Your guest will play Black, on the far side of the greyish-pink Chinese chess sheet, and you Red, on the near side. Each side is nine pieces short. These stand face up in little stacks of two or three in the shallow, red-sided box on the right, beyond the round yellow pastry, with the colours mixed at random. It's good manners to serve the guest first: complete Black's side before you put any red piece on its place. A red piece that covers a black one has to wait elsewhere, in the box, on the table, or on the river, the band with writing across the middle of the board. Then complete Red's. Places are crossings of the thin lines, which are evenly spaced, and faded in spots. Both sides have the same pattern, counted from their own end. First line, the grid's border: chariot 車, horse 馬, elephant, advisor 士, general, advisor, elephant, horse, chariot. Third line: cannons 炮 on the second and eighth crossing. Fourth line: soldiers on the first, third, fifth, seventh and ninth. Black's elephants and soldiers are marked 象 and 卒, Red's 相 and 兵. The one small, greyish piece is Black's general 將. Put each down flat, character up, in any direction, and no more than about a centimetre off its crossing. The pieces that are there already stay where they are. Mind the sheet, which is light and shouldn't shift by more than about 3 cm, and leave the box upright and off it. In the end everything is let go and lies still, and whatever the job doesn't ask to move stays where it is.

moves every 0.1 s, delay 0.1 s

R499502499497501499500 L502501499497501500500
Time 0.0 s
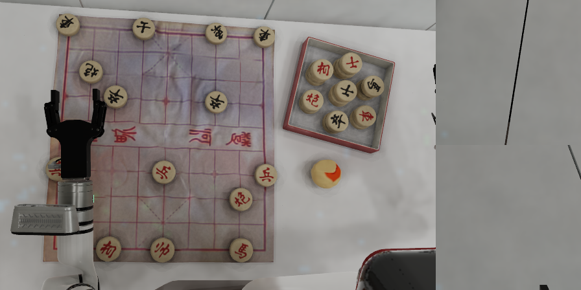C578 R629670323485471595595521522062e627647227 L462683302496489599599488503062e478646213

R498503498495501499500 L504502498494501501500
R493511494489502497500 L508503496487502502500
R493514494484501496500 L508504491480504502500e430455448
R498513491481502497500e507497425 L511505488478505504500e443453458
R495514489480502498500e509492436 L515506487478506504500e459457470
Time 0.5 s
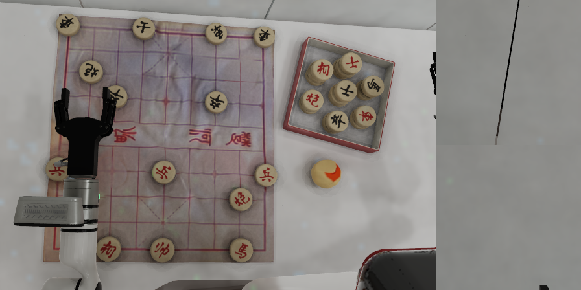C578 R627672323483486597597517520062e619649211 L468684302500505600599489501062e461636201

R501517487481501496500 L514508489480506503500
R505517490483499493500 L515508491482506503500
R501515492484496492500 L521508492483506503500
R500514493485494492500e552480487 L524508491483506504500
R502514493486493491500e561474497 L529509490483507503500
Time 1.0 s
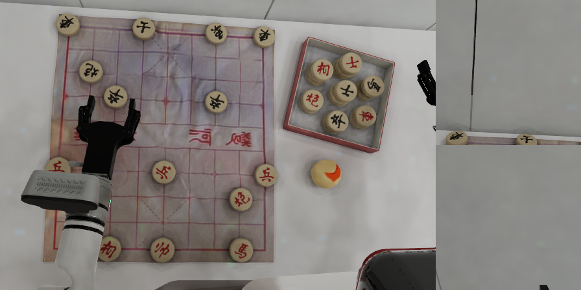C578 R624678320479518596597516518062e631643192 L479686299509537592600495492062e447621192

R502513494486492492500 L533509490483508502500
R501510495488491492500 L537509491485507501500
R502508497490491491500 L537507493487506499500
R502506498493494494500 L525504497491505501500
R501504499494493494500 L523502499493505503500
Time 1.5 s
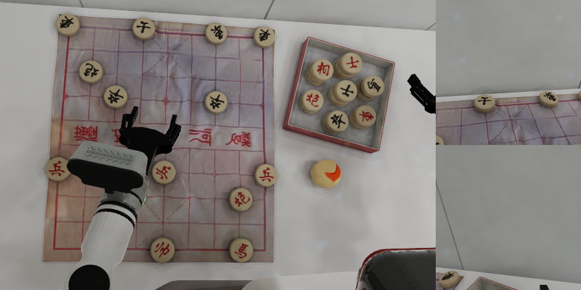C578 R623685316470541586595511528062e659628198 L497690294518560578598497479062e443617199

R498506498492492495500 L530504497492507503500
R500504500493492494500 L533502499492507503500
R500504500494492494500 L532503499493507503500
R499505499494492494500 L536503498494507503500
R500505499494492494500 L537503497494507503500
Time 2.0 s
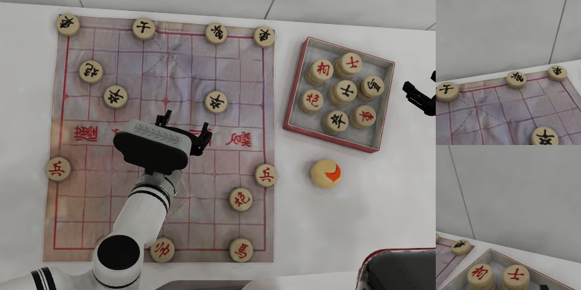C578 R622689315463555575592508539062e670614211 L512693293523572566595499468062e443616221

R500505500494492494500 L539503497494508502500
R500505500495492495500 L539504497495508502500
R499504500495491495500 L538504497495507502500
R499505498494491495500 L538504496496507502500
R498503500495491494500 L538504496497508502500
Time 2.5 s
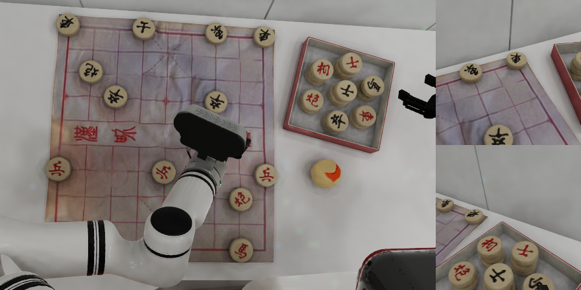C578 R621693313458566562585505552062e673604224 L530695291527579555590499457062e453619241

R499504500496491494500 L538505495496508502500
R498504501496491495500 L538504496496507502500
R499505500495491495500 L539503497497507502500
R498504499496490494500 L538504495498507502500
R498504500496490494500 L538504495498507501500
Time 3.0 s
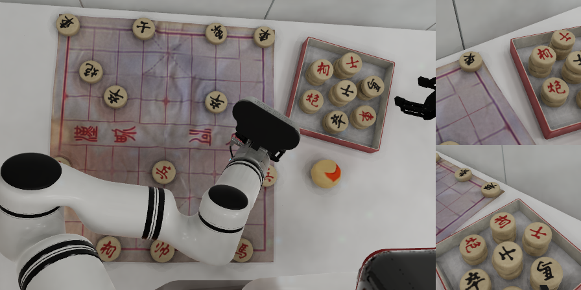C578 R620696312456575549577503564062e672597235 L549698290530584546584500446062e468620255

R498505500496491495500 L539504495498507501500e533497518
R498504500497491495500 L539503495498507501500e534495517
R497505498497491495500 L537503494498507501500
R496505499497492496500 L532503495499506500500
R497504500498493497500 L526502496499505500500
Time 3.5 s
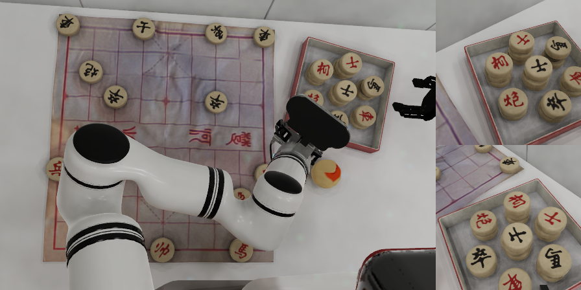C578 R620699311457582537566501575062e668594243 L566700288532586540578500437062e484620262

R497503499498494497500 L521502496499504500500
R498503498498496497500 L517501497499503500500
R498501500499497499500 L512501497
R498501500499497499500e499505500 L510501498500502500500
R498501500 L509501498
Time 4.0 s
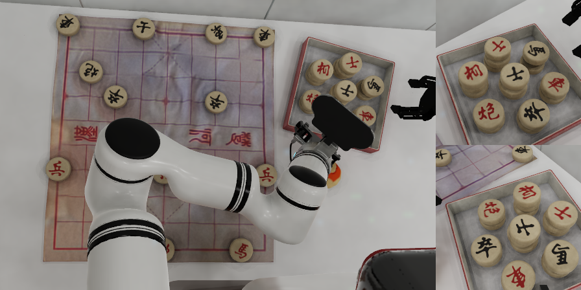C578 R619700311458585531559500580062e666593247 L574701288534586537574500433062e491619264

R499503498500498499500 L509501498500502500500
R500503498499498499500 L509501498
R500502499499498499500 L508501498499502500500
R499501499499498499500 L509500498e508494504
L505500500
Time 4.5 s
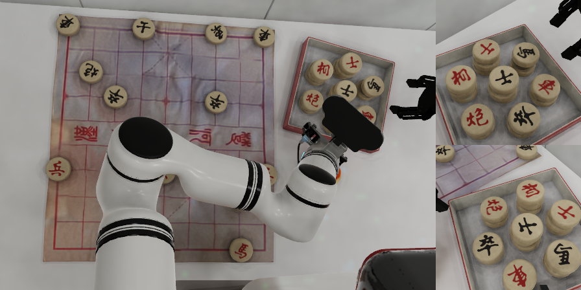C578 R619701310458586529557501582062e665595247 L578702287535587536572500431062e494619264

L502500499
hold
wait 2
R492502506 L507503508
R485503511 L514506516
R479503515 L519507519
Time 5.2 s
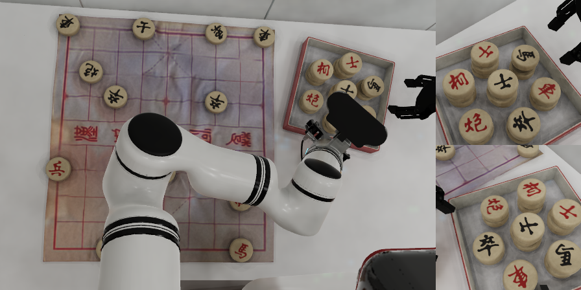C578 R617702311459587528557501582062e664595249 L580703290534587536572500431062e497618265

R481504514 L520508516
R483504511 L516507512
R487506508501499499500 L513507508
R491507507 L510508507e514495501
R492506506e495513501 L509507505e513494501
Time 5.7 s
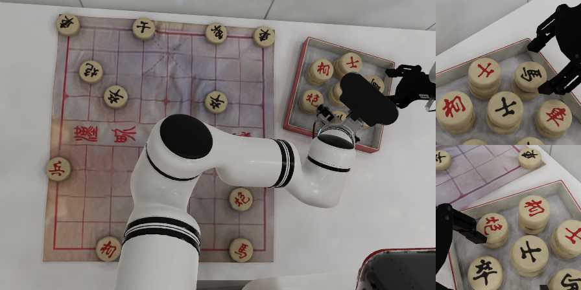C578 R609704317459587528556500583062e659598255 L587707298534587536572500431062e505617265

R494505505e497513499 L508505505
R497507500 L505506502
R498507499 L503507500
R498506500 L502507499
R499506501 L502507500
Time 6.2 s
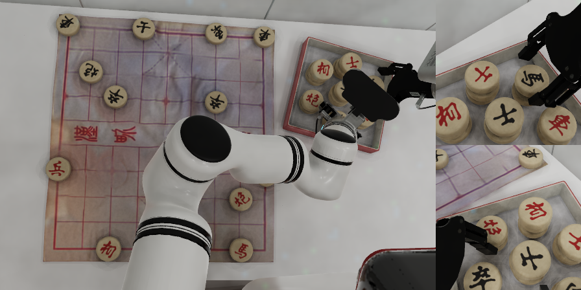C578 R607707318459587528556500583062e657602256 L589710300535587536572500431062e509616265

R499506501 L502507500e506498500
R499504500 L501504499e505497501
L503500500
L501500500
hold
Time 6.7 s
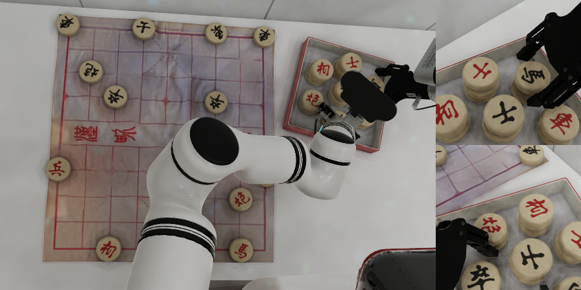C578 R607709318459587528556499583062e656604256 L590712300535587536572500431062e510616265

hold
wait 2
R500500500500500501475 L500500500500500500475
R500500500500500500475 L500500500500500500475
R500500499499500500485 L500500500500500500485
R500500499500499500493 L500500500500500500493
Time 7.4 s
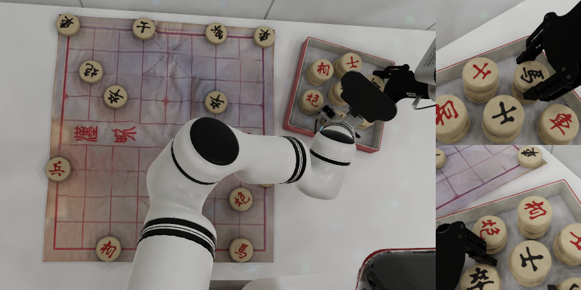C578 R607709319459587528556500583045e656604256 L590712300535587536572500431045e510616265

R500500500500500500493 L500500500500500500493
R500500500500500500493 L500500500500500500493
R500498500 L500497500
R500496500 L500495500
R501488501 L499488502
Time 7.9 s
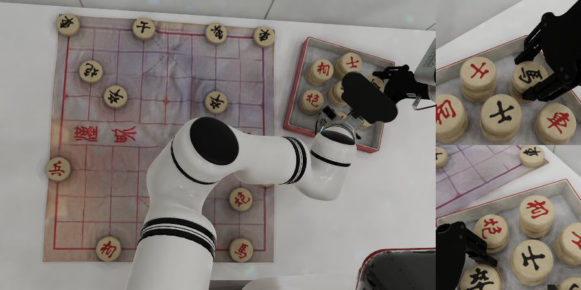C578 R607709318458587528556500583045e656603256 L590712299535587535572499430045e510616265

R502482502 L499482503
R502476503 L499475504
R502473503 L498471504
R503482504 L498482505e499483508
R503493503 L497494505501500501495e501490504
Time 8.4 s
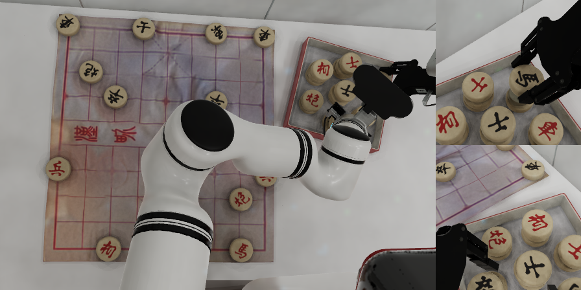C578 R606700318458587528556501583045e658597256 L590702299535587535572499430041e508610268

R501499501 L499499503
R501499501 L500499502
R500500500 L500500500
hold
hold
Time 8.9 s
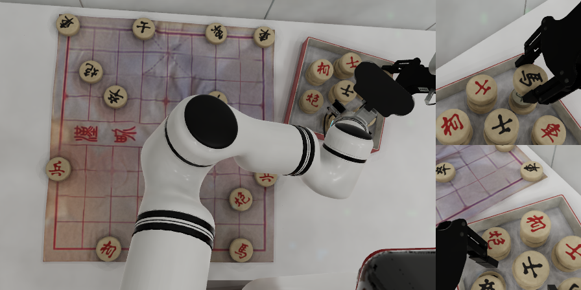C578 R606699318458587528556500583045e659595256 L590701300535587536572500430038e508608269

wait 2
R492500498500500500504 L489500500
R484501495 L479500499500499500500
R474500494500497500500 L467500503500496501500
R470499493501497500500 L463499503500495501500
R470499493501497500500 L466498503501496500500
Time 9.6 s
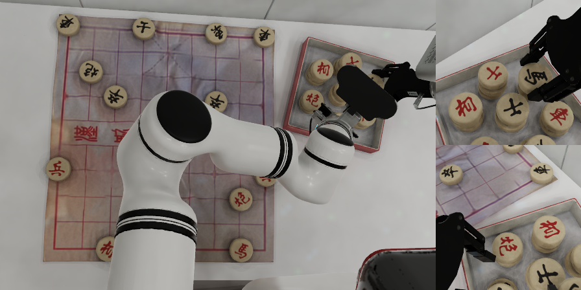C578 R600700315459587527556501583045e657594258 L582701298534587536573499432038e501609269

R470499493501496500500e492503507 L465498503501496500500
R467498494501496500500e491505507 L462497503501495501500
R465500489501495500500 L460497503501494501500
R478500493501497500500 L474498503500496500500
R477498496501496500500 L474499503500496501500
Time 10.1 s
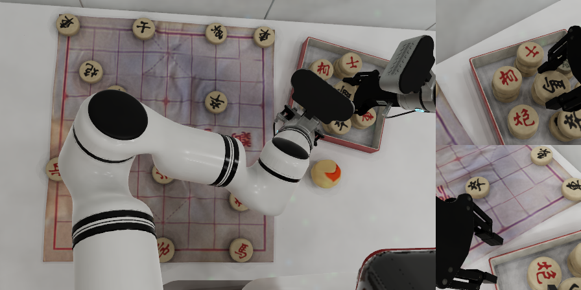C578 R585700311458587526552500585045e651593263 L565700297531587539578500437038e486609268

R472499493500497500500e491509505 L468497501500496500500
R463498489500496501500e490514505 L461498501501495500500
R479501492500497500500 L473499503501496501500
R480503492500496500500 L474499501500496501500
R471501492501497500500 L469498500500495500500
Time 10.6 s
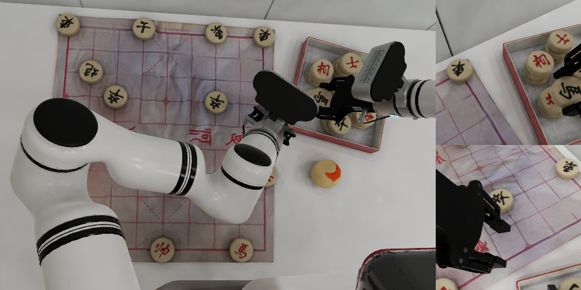C578 R574699307456587524549500587045e646595266 L551699296529587540582500442038e475608265

R464502489500496500500e487522503 L460499501500494501500
R476500493501496500500e496523497 L474500502500496501500
R481505490499499500500 L474500502501496500500
R476507489499497499500 L468500500501496500500
R464503489500496501500 L459502499500494501500e474489486
